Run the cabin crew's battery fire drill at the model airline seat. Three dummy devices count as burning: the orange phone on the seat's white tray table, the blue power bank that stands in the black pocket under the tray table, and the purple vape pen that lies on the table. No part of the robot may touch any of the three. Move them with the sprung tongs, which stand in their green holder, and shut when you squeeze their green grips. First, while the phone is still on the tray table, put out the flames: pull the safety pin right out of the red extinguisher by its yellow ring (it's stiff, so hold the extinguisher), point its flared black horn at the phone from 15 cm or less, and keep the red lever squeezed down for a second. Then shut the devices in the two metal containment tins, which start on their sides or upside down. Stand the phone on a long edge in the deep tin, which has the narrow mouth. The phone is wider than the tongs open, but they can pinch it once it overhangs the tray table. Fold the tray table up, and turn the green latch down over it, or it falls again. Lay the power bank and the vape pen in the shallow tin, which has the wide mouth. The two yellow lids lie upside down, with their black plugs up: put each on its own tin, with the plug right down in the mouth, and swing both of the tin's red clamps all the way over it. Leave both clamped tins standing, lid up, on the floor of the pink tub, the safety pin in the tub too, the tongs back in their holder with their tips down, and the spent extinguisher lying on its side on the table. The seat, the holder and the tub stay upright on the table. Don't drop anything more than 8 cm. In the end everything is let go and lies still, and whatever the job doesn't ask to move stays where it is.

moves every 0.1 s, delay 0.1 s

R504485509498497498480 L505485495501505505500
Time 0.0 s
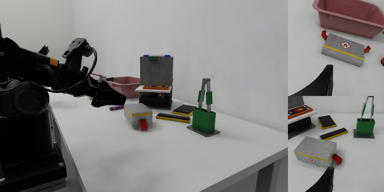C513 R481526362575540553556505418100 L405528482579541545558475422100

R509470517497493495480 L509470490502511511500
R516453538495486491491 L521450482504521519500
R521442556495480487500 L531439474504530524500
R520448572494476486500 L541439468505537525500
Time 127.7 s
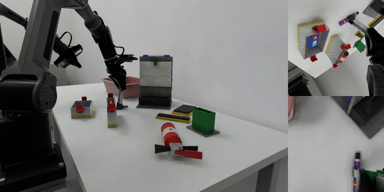C513 R477538449529594519558498418024 L432515460571558460570443542000

R483466492500488501490
R471458487500478502490
R456462481499468502490
R447471476498463502490
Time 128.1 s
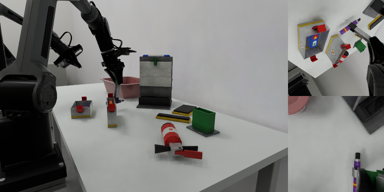C513 R471529446524594523569499428024 L432515460571558460570443542000

R444481474499461501490
R443485476500460501490
R445489483502460501490
R446493487503460501490
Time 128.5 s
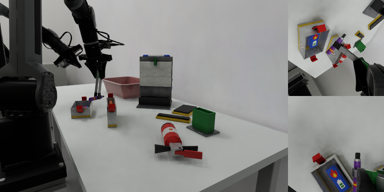C513 R453524437510595528593501464024 L432515460571558460570443542000

R454498491504462499490
R461501493505464497490
R472501497505472497490
R480500499504479497490
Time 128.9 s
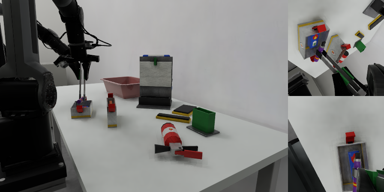C513 R439525432498595532600501506024 L432515460571558460570443542000

R489497501503489499490
R495495502503495500490
R497493502
R498493502
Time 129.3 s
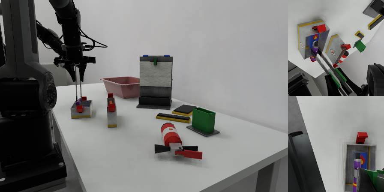C513 R436526431495594533598499520024 L432515460571558460570443542000

R499494501
R499494501
R499495501
R499497501
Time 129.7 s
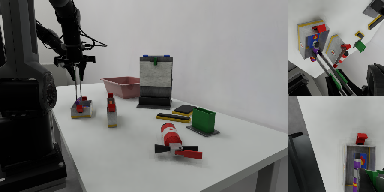C513 R436525432494594534598499520024 L432515460571558460570443542000

R499498501
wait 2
R499504501
R498508501499499500490
R499513501
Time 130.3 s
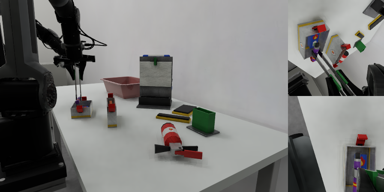C513 R435525432494594535598499520024 L432515460571558460570443542000

R499517499
R497518498
R495517498
R494515498
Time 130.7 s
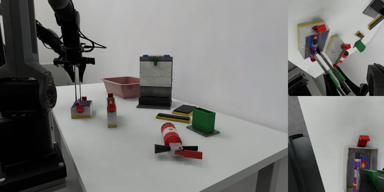C513 R435527432494593535598499521024 L432515460571558460570443542000

R494513498
R496515498
R497518498
R500521498
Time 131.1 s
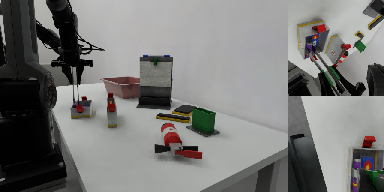C513 R433529432493593536598499522024 L432515460571558460570443542000

R501522498
R503522498
R504520498
R503515499
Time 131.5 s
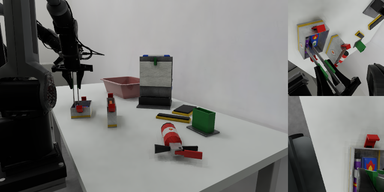C513 R433534432493593535598499521024 L432515460571558460570443542000

R502511498
R502509498
R502508498
R502508498
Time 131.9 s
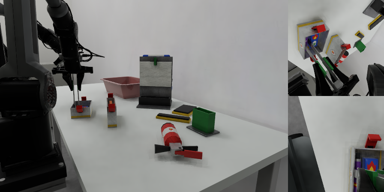C513 R433535432493593535598499522024 L432515460571558460570443542000

R502508498
R502507498
R502504499
R501502499
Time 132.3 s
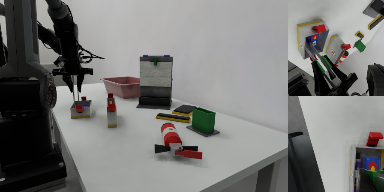C513 R433537432494594534598499522024 L432515460571558460570443542000

hold
hold
R501500500500500500514
hold
R501500500500500500496
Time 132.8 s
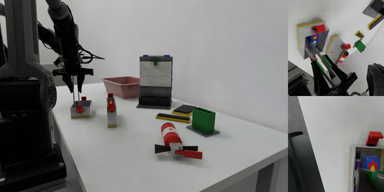C513 R433537432494594534598499521031 L432515460571558460570443542000

R499500499500500500487
R499500499500500500494
hold
hold
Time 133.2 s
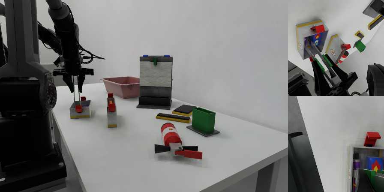C513 R433537432494594534598499521027 L432515460571558460570443542000

hold
R499488499
R500477499
R504464497499501499500
R507454498
R531455489499508498500
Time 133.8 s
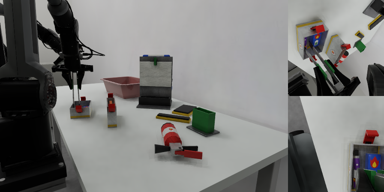C513 R433532431493595532598500521027 L432515460571558460570443542000

R555461480497515497500
R573469473497522496500
R580473471499524497500
R582479471502527498500
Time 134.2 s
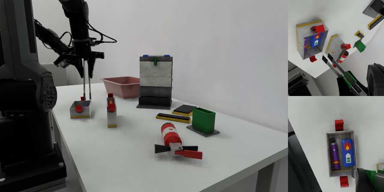C513 R450521425501595530600498504027 L432515460571558460570443542000

R582484470504528499500
R582489470505528499500
R582491471507528498500
R582492473508526496500
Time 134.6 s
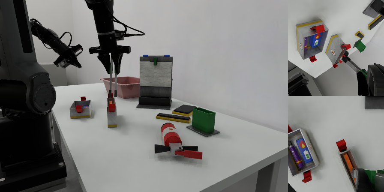C513 R477517415511595531596498471027 L432515460571558460570443542000

R582492474508524495500
R582493473506521494500
R582495473504518493500
R582495473503518493500
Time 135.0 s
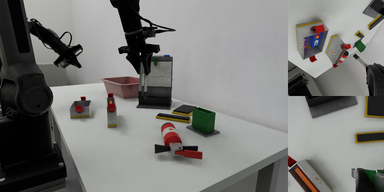C513 R503517406524592531584496445027 L432515460571558460570443542000

R582494472503518493500
R581493470505521495500
R580492467506522495500
R568496471507521496500
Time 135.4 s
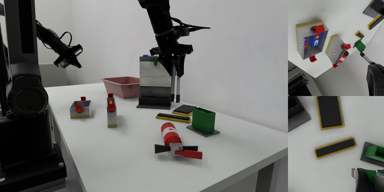C513 R526517397534590528571495430027 L432515460571558460570443542000

R556499475508519497500
R535505486506512498500
R519509495504506498500
R510505500502503498500
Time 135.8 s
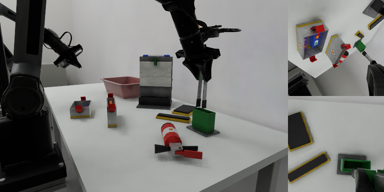C513 R545520388542587524554498416027 L432515460571558460570443542000

R505501501
R503498501
R503497501
R503497501
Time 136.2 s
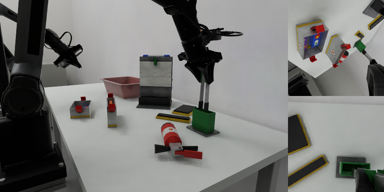C513 R547521388543587525552498415027 L432515460571558460570443542000

R503497501
R503497501
R502497501
R502497501
R502498501
R502498501
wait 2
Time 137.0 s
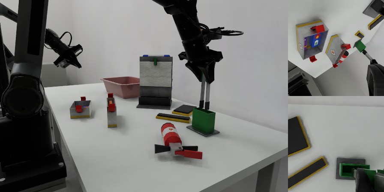C513 R547520388544587525552499414027 L432515460571558460570443542000

hold
hold
R500501500501500499474
R500502500501500498473
R499506500501500498481
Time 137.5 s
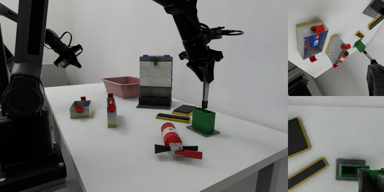C513 R548520388544586525552499414020 L432515460571558460570443542000

R497509499501500499481
R498517499501500500481
R499524500
R500532501
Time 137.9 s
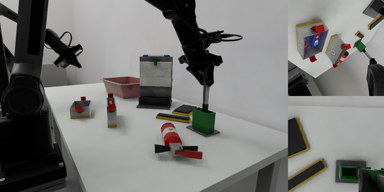C513 R548524388546585526551498414020 L432515460571558460570443542000

R500538502
R500533501
R499526501
R499514500
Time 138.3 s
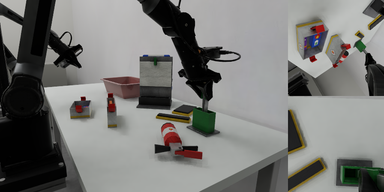C513 R548534389545585526551499414020 L432515460571558460570443542000

R499507500
R498503500
R498502500
R498502500
R498502499
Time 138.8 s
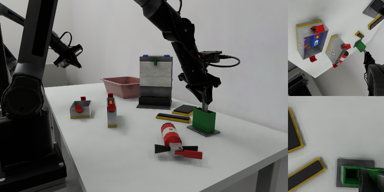C513 R548537389546585526552499414020 L432515460571558460570443542000

R498502499
hold
hold
hold
